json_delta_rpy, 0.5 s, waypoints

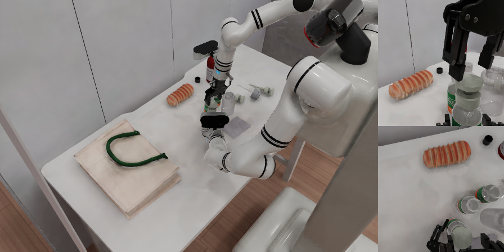R 389 50 145, 18 -3 -98, -20 -98 0, 49. L 387 57 47, 65 -67 -35, -72 -69 -1, 54. Camera -168 789 974, 47 -50 -73, -73 -68 0

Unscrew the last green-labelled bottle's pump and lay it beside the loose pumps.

{"right": {"position": {"x": 0.0, "y": 0.0, "z": -20.0}, "rotation": {"roll": 0.0, "pitch": 0.0, "yaw": 0.1}, "grip": 0.80}, "left": {"position": {"x": -1.5, "y": -1.4, "z": -2.0}, "rotation": {"roll": 0.1, "pitch": 0.7, "yaw": -0.2}, "grip": 0.88}}
